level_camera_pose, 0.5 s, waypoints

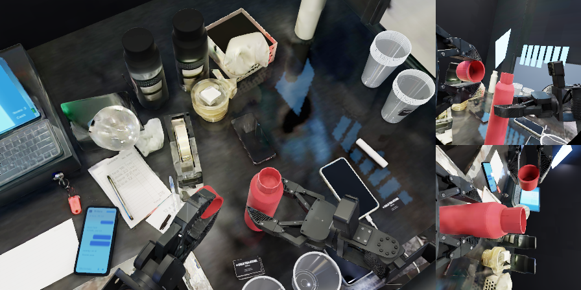R 83 724 245, -82 28 50, 53 1 85, 61. L -14 625 197, 58 3 81, 15 98 -15, 46. Camera 889, 0 90 44, 100 0 0
R521681311418528550553501585061 L496656299558503581515598485046

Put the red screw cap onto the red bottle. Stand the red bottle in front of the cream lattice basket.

R510680311418527550552500585046 L498645304561491579468588535032
